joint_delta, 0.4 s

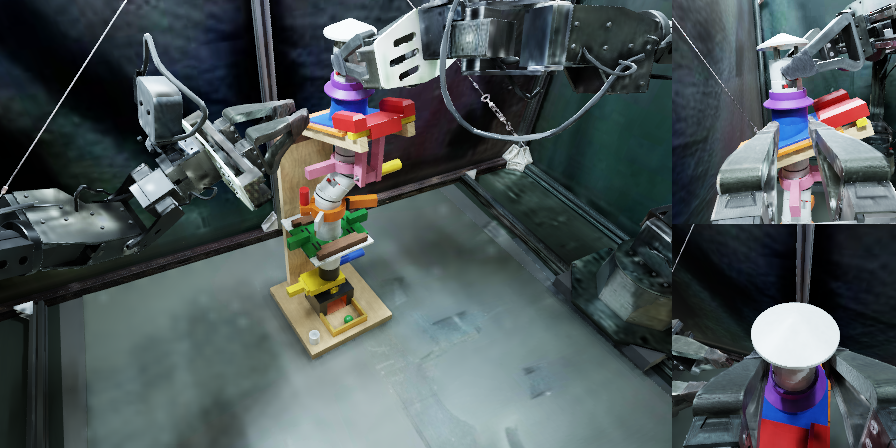R joints -7 -2 -6 -66 66 74, 231 -43 425, 88 35 -31, 37 -93 -1, 36. L joints 38 -5 35 32 -55 -28, 216 34 377, 17 -93 32, -98 -18 0, 22. Camera -225 189 633, 67 -32 -67, -42 -91 1

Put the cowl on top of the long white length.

R515545445482579520497 L500500500500500500501
